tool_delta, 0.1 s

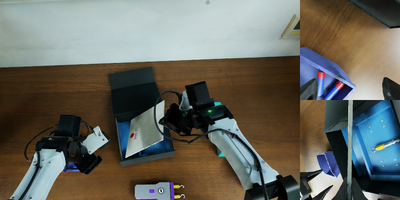R 31 766 326, -65 73 21, 69 69 -23, 3. L -213 844 231, 19 97 16, 68 -1 -73, 67. Camera 941, -1 88 47, 100 1 0

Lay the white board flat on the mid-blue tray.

R502505504505500495497 L500500500500500500499
